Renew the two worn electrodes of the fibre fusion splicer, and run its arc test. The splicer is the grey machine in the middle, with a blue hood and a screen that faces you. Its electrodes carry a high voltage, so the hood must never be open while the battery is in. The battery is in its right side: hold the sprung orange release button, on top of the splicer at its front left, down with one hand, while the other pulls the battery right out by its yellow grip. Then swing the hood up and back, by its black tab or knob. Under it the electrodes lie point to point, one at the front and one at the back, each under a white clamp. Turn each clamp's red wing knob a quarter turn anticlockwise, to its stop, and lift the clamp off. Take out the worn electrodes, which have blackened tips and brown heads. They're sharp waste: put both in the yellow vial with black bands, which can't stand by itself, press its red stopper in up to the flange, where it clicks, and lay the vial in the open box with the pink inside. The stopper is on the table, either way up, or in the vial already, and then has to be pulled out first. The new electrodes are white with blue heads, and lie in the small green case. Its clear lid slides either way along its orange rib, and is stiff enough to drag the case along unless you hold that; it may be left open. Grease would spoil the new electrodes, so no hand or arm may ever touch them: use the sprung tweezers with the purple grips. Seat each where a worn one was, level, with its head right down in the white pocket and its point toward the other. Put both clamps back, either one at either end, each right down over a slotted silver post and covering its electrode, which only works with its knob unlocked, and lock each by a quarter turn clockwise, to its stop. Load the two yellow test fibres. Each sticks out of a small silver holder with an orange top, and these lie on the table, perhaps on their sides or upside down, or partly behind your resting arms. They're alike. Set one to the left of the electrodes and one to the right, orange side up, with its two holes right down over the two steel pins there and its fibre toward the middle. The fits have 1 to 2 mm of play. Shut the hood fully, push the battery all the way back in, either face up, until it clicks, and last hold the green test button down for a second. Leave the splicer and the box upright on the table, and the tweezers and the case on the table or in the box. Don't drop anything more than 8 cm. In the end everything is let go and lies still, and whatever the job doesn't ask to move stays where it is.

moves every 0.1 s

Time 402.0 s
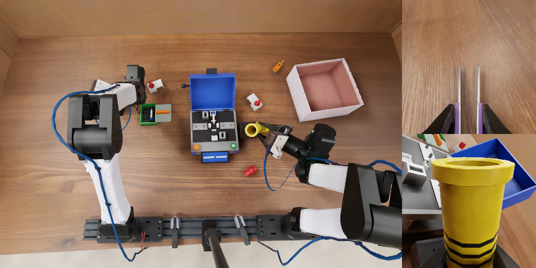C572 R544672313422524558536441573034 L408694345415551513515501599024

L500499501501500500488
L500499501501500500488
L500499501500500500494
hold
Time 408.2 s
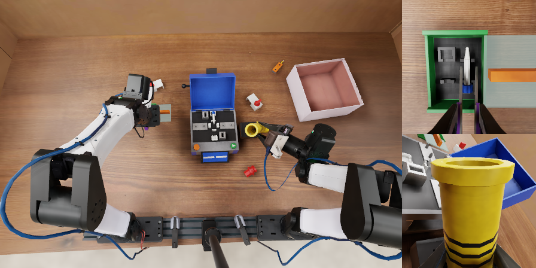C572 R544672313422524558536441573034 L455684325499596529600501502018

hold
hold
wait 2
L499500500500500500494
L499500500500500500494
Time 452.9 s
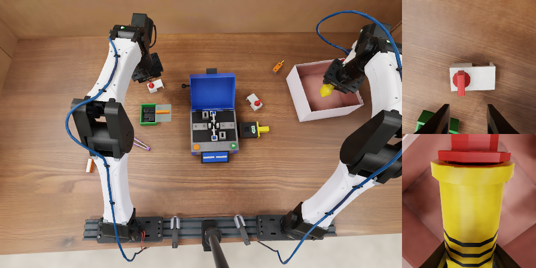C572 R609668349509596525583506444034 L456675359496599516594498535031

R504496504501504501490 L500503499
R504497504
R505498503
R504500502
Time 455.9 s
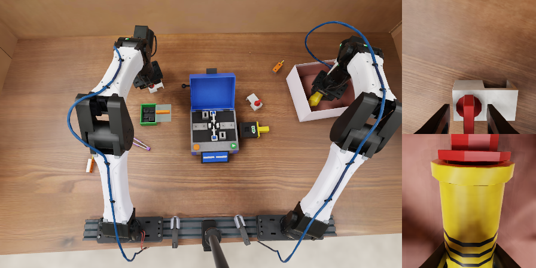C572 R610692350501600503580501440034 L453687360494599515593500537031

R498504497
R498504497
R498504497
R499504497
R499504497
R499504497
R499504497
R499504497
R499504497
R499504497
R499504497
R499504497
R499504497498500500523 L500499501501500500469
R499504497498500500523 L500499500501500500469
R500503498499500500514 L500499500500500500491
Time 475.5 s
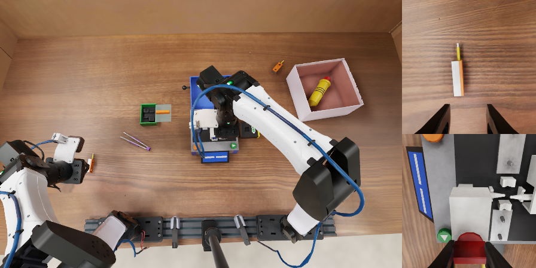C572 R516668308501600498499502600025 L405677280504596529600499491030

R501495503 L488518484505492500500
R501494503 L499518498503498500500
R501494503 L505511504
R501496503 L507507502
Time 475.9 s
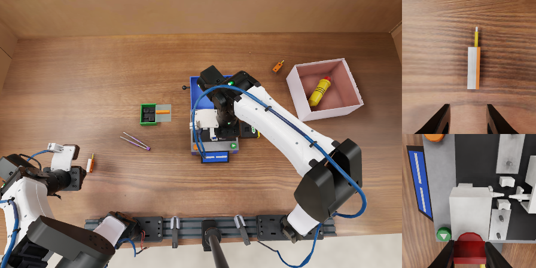C572 R516667308500600499498501600025 L402682277501595532600500496030

R501498502 L506502502
L505501503
L505501503
L505501503
L504501502
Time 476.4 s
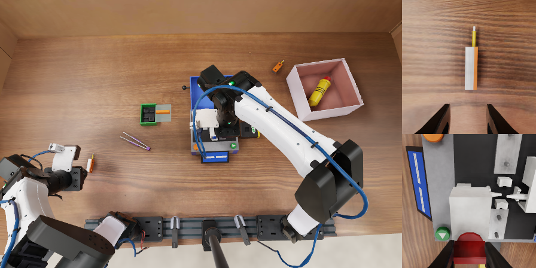C572 R516667308500600500497500600025 L402682277502595532600499496030

L503500502
L502499502
L501498501
L500498501
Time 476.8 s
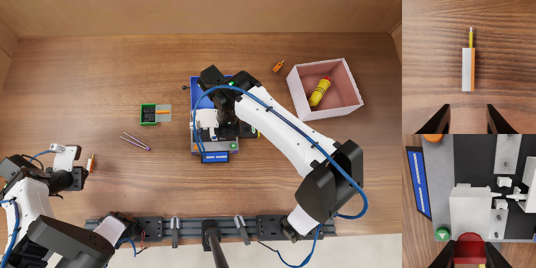C572 R516667308500600500497500600025 L403683277503595532600499495030

hold
hold
hold
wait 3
R500503501 L500510505
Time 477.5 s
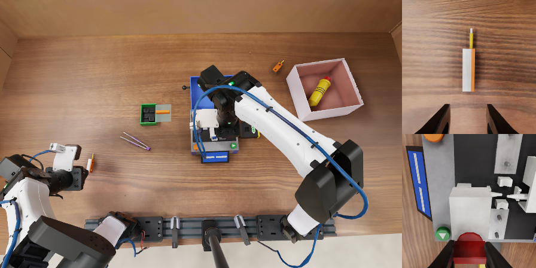C572 R516667308500600500497500600025 L403682278502594533600500495030

R501507502499501500490 L499521510
R501508501 L502528508499500498500
R501508500 L505531503497500496500
R502507500 L505524501497500496500
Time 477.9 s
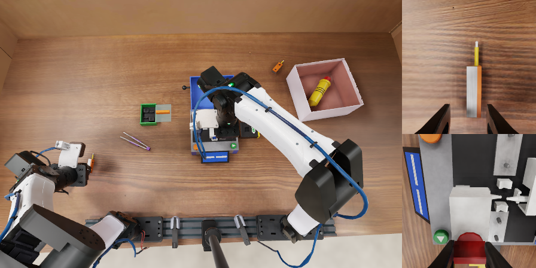C572 R516668308500600500497500600025 L402689282501594535600501494030

R502505501 L504518500498500497500
R501504501 L503514499498500498500
R501504501 L503512498
R501504501 L503509498498500498500
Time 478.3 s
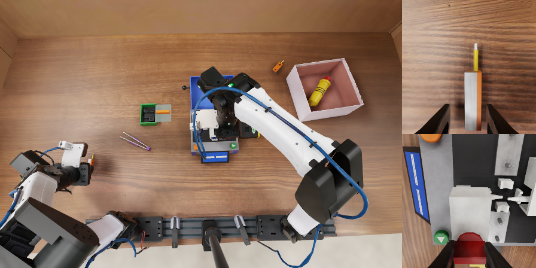C572 R516668308500600500497500600025 L402692282501594535600501494030

R501504501 L503507497498500498500
R501503501 L502506498
R501503501 L502506498
R500503501 L502506498
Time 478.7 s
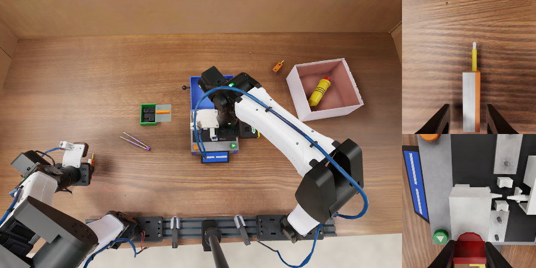C572 R517668308500600500498500600026 L403693282502594534600500494030

R500503500 L502505498
R500503500 L501503498
R500503500 L500502499
hold
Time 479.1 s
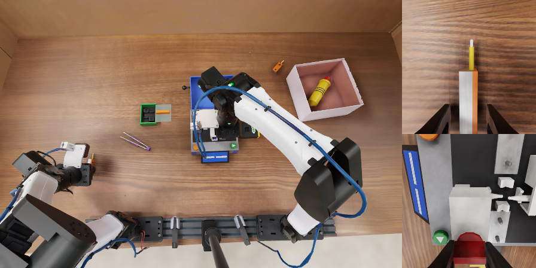C572 R517669308500600500498500600026 L403694282503594533600499494030

hold
hold
hold
R499503500
R499506500
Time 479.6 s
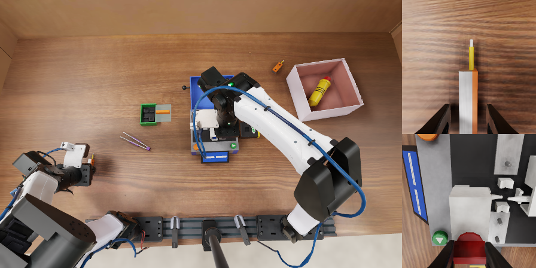C572 R516669309500600500498500600026 L403694282503594533600499494030

R500508499499501500490
R501508497
R501509497
R501509498
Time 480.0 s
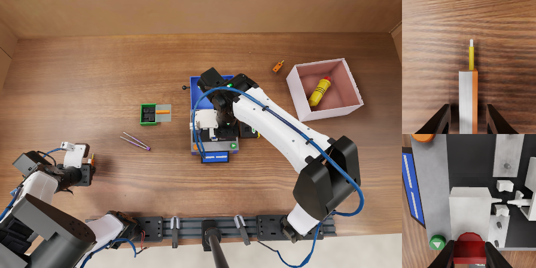C572 R516671309500600500498500600026 L403694282503594533600499494030

R501511498
R500500500500500500490
hold
R500499500
hold
R500500499
R501501498499500500490
R501501498
R501501498
R500501498
R500501498
R501501498
R501501498
R500501498
R500501498
R500501498
R500501498
R500501498
R500501498
R500501498
R500501498
R500501498
R500501498
R500501498
R500504498
R500507498
R501509497
R501512497
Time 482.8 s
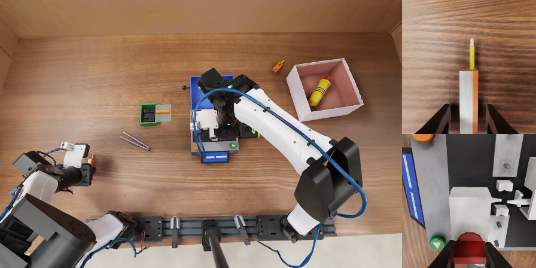C572 R516671309499600501498499600026 L403694282503594533600499494030

R501515497
R500500500500500500490
hold
R500500501
R499499502
R499500501499500500490
R499501500497500499490
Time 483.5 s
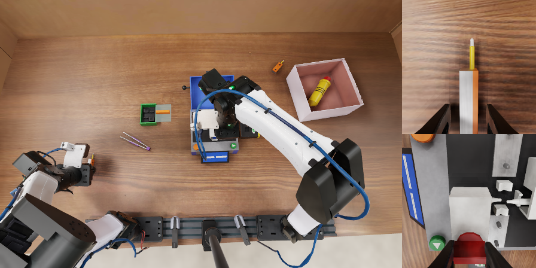C572 R517671308499600501498499600025 L403694282503594533600499494030

R499501500497500499490
R497499503
R497496503
R497496503
R497496503
R498496503
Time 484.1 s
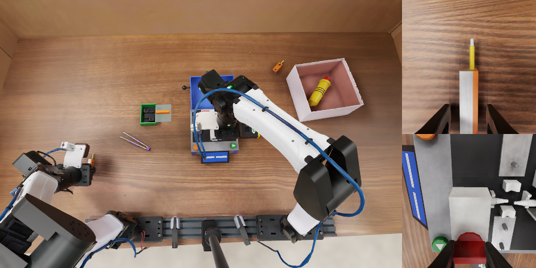C572 R517672308500600498499502600026 L403694282503594533600499494030

R498496503
R498495503
R498495503
R498496503
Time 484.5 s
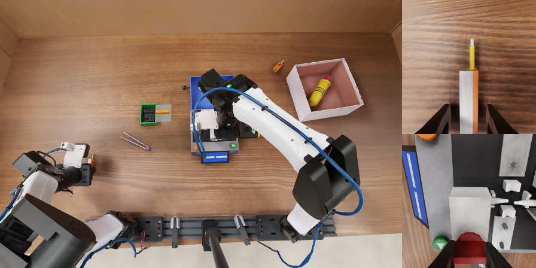C572 R517672308500600498499502600026 L403694282503594533600499494030

R498497503
R499498503
R499498503
R500499502
R500499502
hold
R500502501
R500505501
R500508502
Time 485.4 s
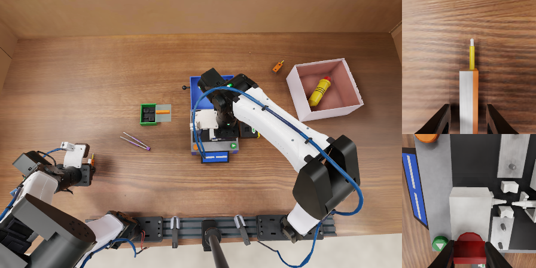C572 R516671308499600498499502600025 L403694282503594533600499494030

R500508501
R500511500
R500514500
R501517500
R500500500
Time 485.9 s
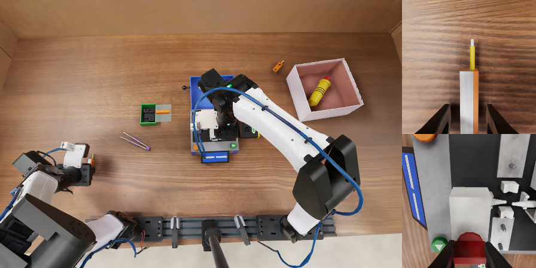C572 R516672308500600498499502600025 L403694282503594533600499494030

R500500500
hold
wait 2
R497491504503500502490
R495482507506500504490
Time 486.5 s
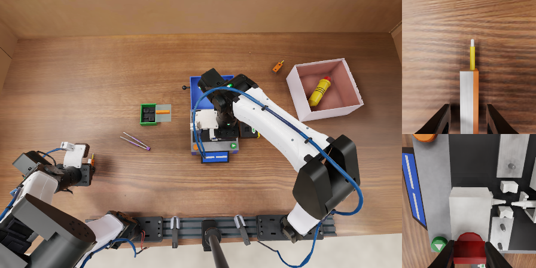C572 R516672308499600498499502600025 L403694282503594533600499494030

R495480507505500504490
R496479506505500504490
R497476504504500503490
R500475500503500502490
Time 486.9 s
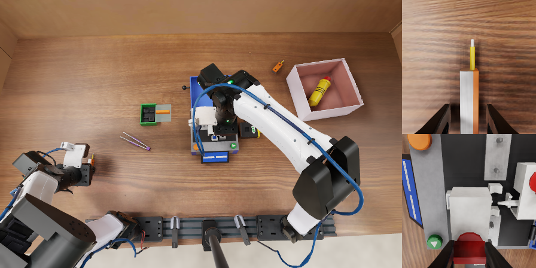C572 R515668310498600501499499600025 L403694282503594533600499494030

R502487497500500500490
R504501494498500498490
R505504494
R504504494
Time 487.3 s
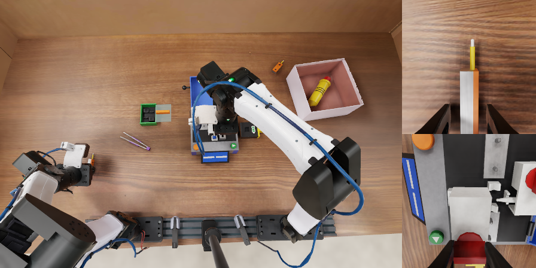C572 R515666310498600501499499600025 L403694282503594533600499494030

R504503494
R504504494
R504503494
R504503494
R504503495
R504503495
R502501497
R501500498
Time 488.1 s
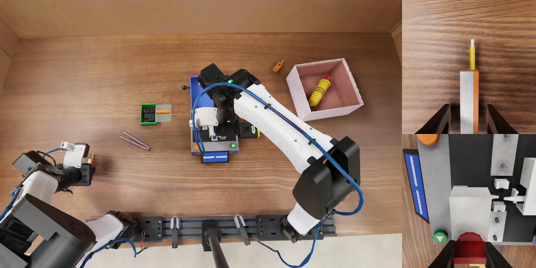C572 R516668309499600499499501600025 L403694282503594533600499494030

hold
hold
hold
R500498501
R500498501
R500498500
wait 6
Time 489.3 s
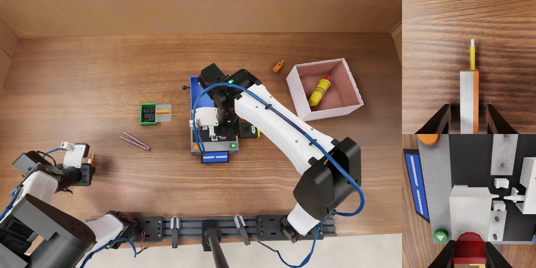C572 R516667309499600499499501600025 L403694282503594533600499494030

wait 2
R501503499
R502505498
R502505499
R500504501
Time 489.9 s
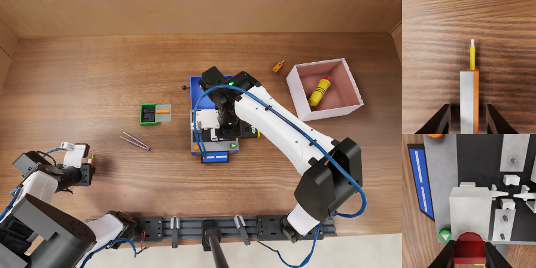C572 R517669307500600497499503600025 L403694282503594533600499494030

R498502503
R498501502
R498500503
R498500503
R498500503
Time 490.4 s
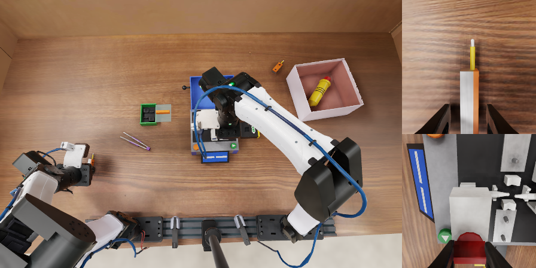C572 R517669307500600497499503600025 L403694282503594533600499494030

R498500503
R498500502
hold
hold
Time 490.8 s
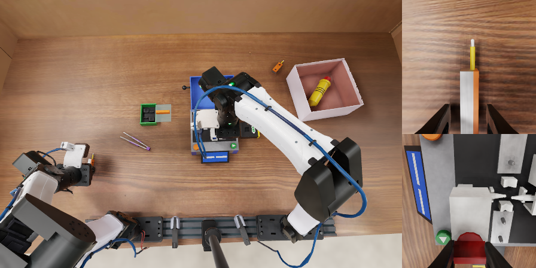C572 R517669308499600498499502600025 L403694282503594533600499494030

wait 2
R500503501
R499506502501499500490
R500508501
R501507500
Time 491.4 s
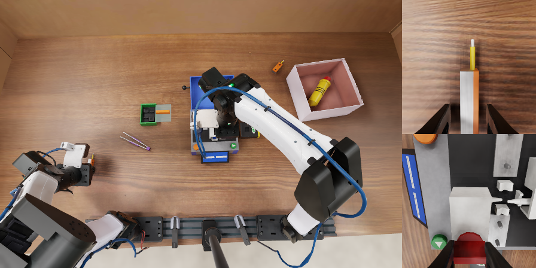C572 R516670308499600500499500600025 L403694282503594533600499494030

R501507499
R501509499
R501511499
R500500500500500500490
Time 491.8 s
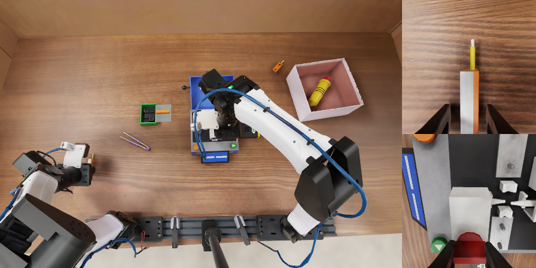C572 R516672308499600500499500600025 L403694282503594533600499494030

R500500500
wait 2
R500504500
R500509500500500499490
R500512500
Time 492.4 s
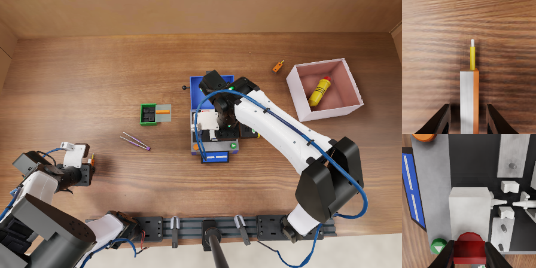C572 R517673308498600500499500600025 L403694282503594533600499494030

R500515501
R501512501
R501509501
R501507501
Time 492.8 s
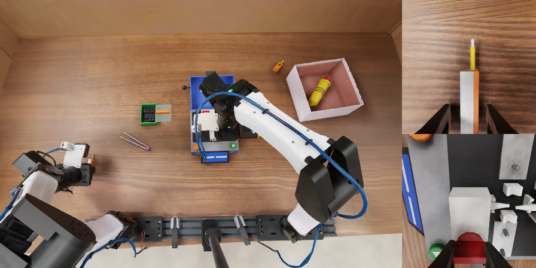C572 R517674308498600500499500600025 L403694282503594533600499494030

R501507501
R500507501
R500506501
R501506501
R501506501
R501505501
R500503501
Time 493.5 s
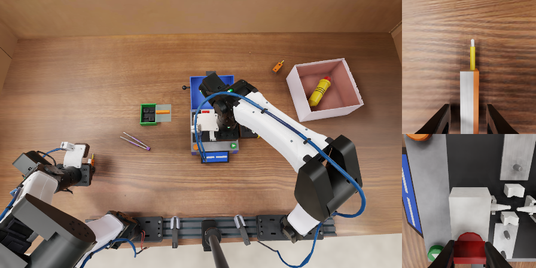C572 R517675308499600500499500600025 L403694282503594533600499494030

R500503501
R500503501499514499490
R501503501499527499490
R500503502498546500490
R500503502498560500490
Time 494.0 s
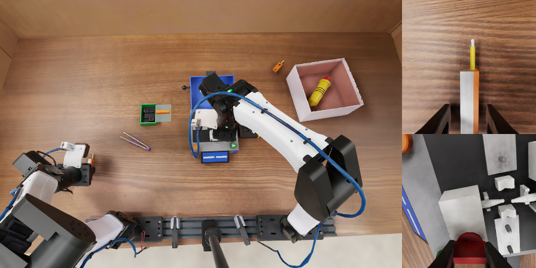C572 R517675308499600500526500596025 L403694282503594533600499494030

R500503501498569500490
R499503501497574501490
R500503501497575501490
R500503501497574501490
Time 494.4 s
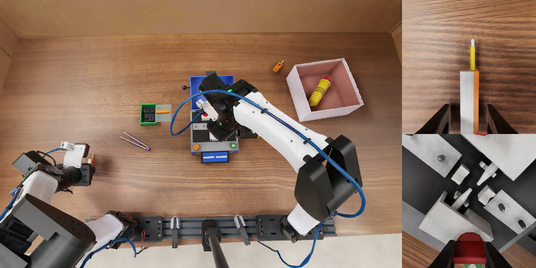C572 R517675309499600501582500557025 L403694282503594533600499494030

R500503501497567501490
R500503501497560501490
R500503501498541501490
R500503501498525501490
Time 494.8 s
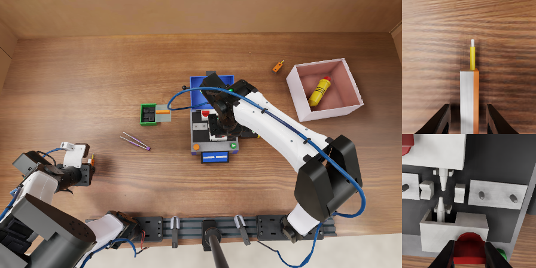C572 R517675309499600501600501508025 L403694282503594533600499494030

R499503501498513501490
R499503500498507501490
R499503500498504501490
R499503500498502501490
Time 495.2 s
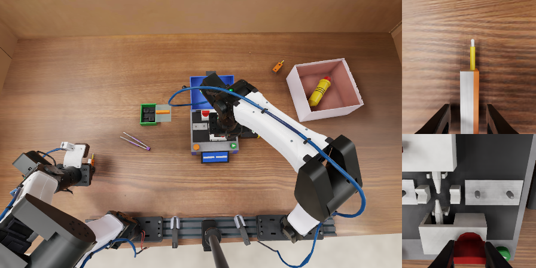C572 R517675309499600501600501501025 L403694282503594533600499494030

R499503500
R499503500
R499503500498501501525
R500503500499501500525
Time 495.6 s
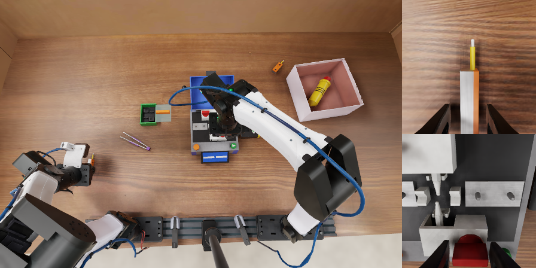C572 R517676309499600500600501500041 L403694282503594533600499494030

R500501500499501500515
R499497500
R499497500
R499497500
R499494501
R499491501502499502500
R498488502503500502500
R499485502503500502500
R499481502503499502500
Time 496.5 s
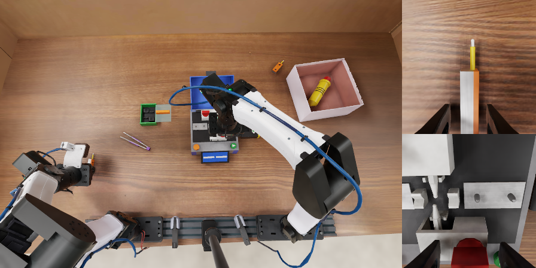C572 R518677309500600499600500499049 L403694282503594533600499494030

R498478503504499502500
R498470503504499503500
R498464503504499503500
R508447516509503503500
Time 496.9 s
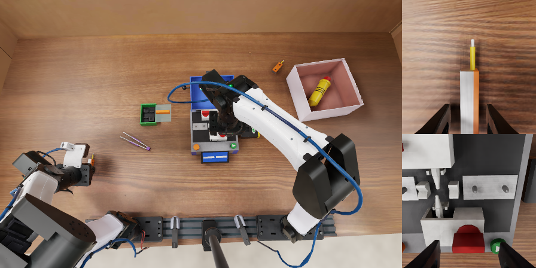C572 R518672309500600498600500499049 L403694282503594533600499494030

R518433530515507503500
R534441551521512502500
R546457563525515499500
R555476566524516495500
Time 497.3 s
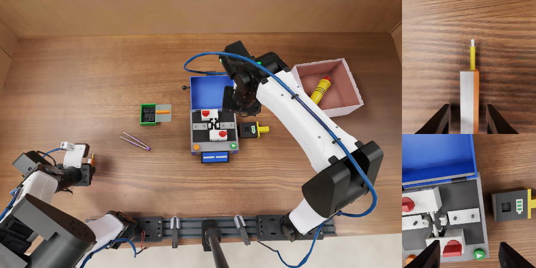C572 R528658325498599516599505483049 L403694282503594533600499494030

R557483567523516492500
R557487567523516490495
R557493568521516489495
R559502567519516487500
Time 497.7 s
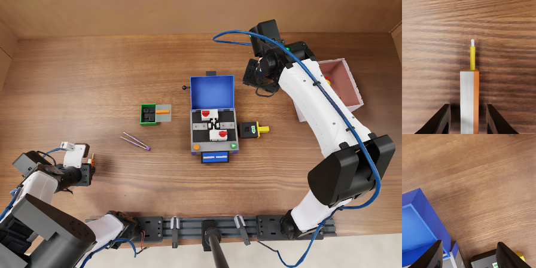C572 R546656349509591540593507465045 L403694282503594533600499494030

R559506566517517486500
R557514562517517484500
R555521560517517484500
R547540546515518483500
